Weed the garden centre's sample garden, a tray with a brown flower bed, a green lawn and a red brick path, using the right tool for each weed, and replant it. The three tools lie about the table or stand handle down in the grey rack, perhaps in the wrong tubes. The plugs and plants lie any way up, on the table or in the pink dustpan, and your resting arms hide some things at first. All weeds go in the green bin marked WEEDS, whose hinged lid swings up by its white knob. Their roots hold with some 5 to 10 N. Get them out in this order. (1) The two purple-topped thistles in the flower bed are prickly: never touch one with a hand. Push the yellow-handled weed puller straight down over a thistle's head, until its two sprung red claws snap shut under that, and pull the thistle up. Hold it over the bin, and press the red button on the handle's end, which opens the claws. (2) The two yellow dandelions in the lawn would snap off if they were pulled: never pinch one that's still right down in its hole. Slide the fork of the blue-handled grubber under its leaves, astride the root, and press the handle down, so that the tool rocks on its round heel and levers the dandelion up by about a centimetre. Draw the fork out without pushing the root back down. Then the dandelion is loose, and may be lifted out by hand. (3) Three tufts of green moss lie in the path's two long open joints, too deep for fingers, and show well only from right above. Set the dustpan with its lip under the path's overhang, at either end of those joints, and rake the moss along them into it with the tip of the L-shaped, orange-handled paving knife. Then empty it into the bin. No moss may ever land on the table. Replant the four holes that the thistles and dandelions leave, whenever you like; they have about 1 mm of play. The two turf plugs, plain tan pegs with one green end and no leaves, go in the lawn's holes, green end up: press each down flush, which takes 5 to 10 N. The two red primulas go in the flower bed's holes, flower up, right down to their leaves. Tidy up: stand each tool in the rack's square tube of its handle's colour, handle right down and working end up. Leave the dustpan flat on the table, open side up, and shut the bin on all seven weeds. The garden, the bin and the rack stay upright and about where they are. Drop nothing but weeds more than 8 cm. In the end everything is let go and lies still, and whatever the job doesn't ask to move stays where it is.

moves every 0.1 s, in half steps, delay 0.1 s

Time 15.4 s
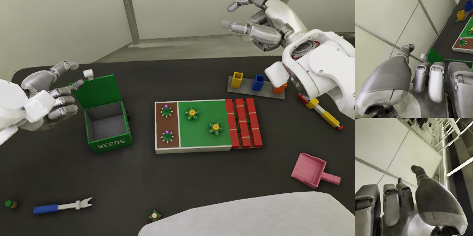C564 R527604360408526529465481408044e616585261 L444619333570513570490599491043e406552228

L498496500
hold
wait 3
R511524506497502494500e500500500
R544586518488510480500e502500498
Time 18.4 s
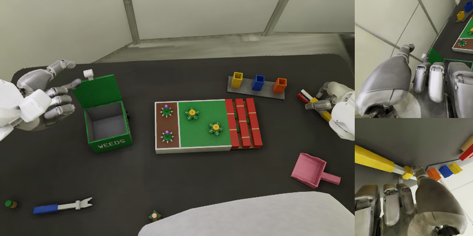C564 R610687355480595524422499438032e614591262 L443619333570513570490599491043e405552226

R498504502500502500460e491496507
R500498502500500500483
R500500500500498500483
R500500500500500500483
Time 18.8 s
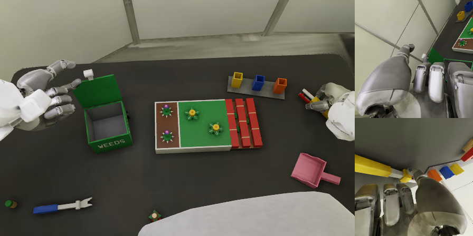C564 R610687356479595524422498438020e613591263 L443619333570513570490599491043e405552226

R500478500
R500458500
R502442502
R502432502
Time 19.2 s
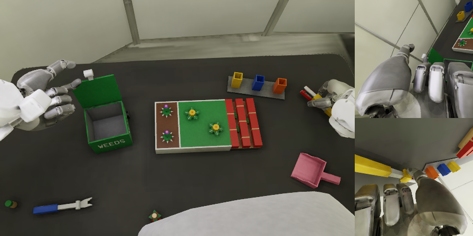C564 R609680355479595523421498438020e616586261 L443619333570513570490599491043e405552226

R502424502
R504420503500500502490
R502418502499500508490
R502420502498502512490e513450481
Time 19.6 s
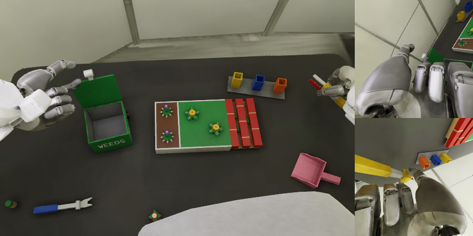C564 R609663356477595523422496438020e620577257 L443619333570513570490599491043e405552226

R502438502498504512490e506458489
R500452502501502510490
R502478500
R502494500
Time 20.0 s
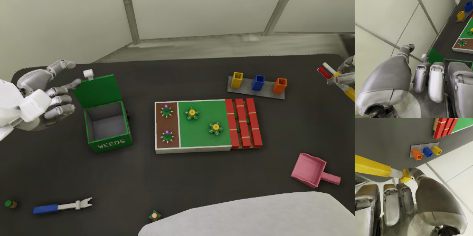C564 R610653356471593523421490440020e622571254 L443619333570513570490599491043e405552226

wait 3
R496500501e498500502
R482504500499500506490e497502504
R464508497496502516490e497506504
R448512495495504522490e497510506
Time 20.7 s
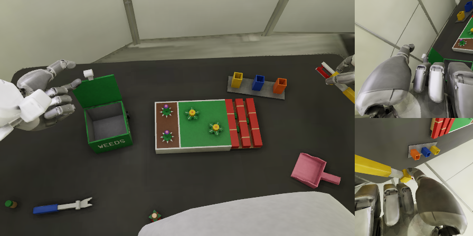C564 R606654355465591522421484440020e622572255 L443619333570513570490599491043e405552226

R434516493495504526490e495514507
R422518492494506531490e495516509
R411518488493508537490e495518509
R401514485491508541490e493522509
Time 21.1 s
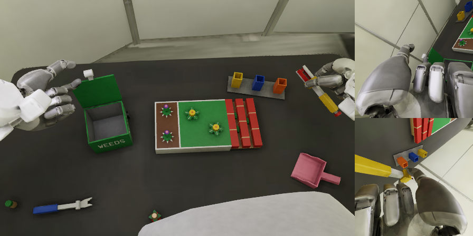C564 R589658353445581520425463445020e621575256 L443619333570513570490599491043e405552226

R393512482488510545490e493524509
R390508479486512549490e493528509
R388502477483514550490e491530509
R386498475481516552490e491530509
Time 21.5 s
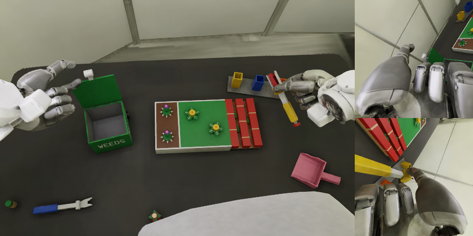C564 R564659349421558518440432458020e619581258 L443619333570513570490599491043e405552226

R389494473477516553490e491532509
R393488472475516553490e491534507
R399482473473518553490e491536505
R407480472469518552490e492536503
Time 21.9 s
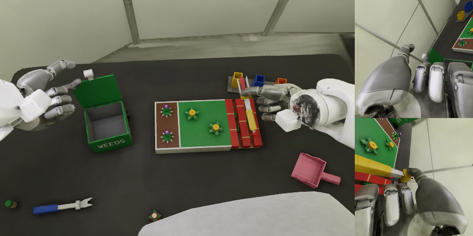C564 R540656342406526522470407480020e617588260 L443619333570513570490599491043e405552226

R411476472467518552490e492536503
R421474473467518548490e492536501
R429474475466518546490e492536499
R436474478464518546490e492534499
